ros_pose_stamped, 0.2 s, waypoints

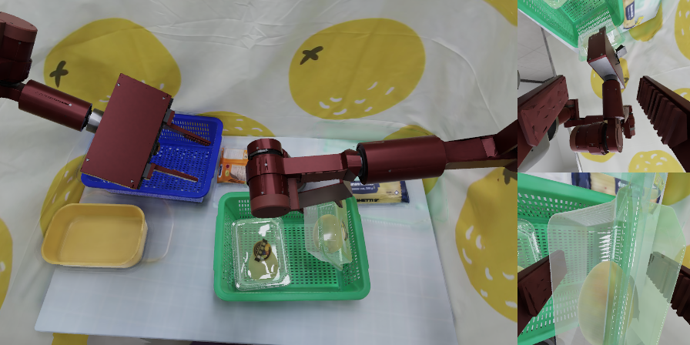R 398 -137 211, 16 -42 -89, 8 -90 44, 72. L 384 106 394, -5 -87 -49, 92 -24 32, 59. Camera 64 -19 890, 52 3 -86, 6 -100 0
right_pose: {position: {x: 0.3984, y: -0.1365, z: 0.2112}, orientation: {x: 0.971, y: 0.055, z: 0.071, w: 0.221}}
right_gripper: {position: 0.0716}
left_pose: {position: {x: 0.3838, y: 0.1062, z: 0.3941}, orientation: {x: 0.730, y: 0.462, z: -0.295, w: 0.409}}
left_gripper: {position: 0.0587}

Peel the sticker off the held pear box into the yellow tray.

right_pose: {position: {x: 0.3983, y: -0.1364, z: 0.2111}, orientation: {x: 0.971, y: 0.055, z: 0.072, w: 0.221}}
right_gripper: {position: 0.0314}
left_pose: {position: {x: 0.3865, y: 0.0953, z: 0.3590}, orientation: {x: 0.671, y: 0.504, z: -0.358, w: 0.409}}
left_gripper: {position: 0.0582}
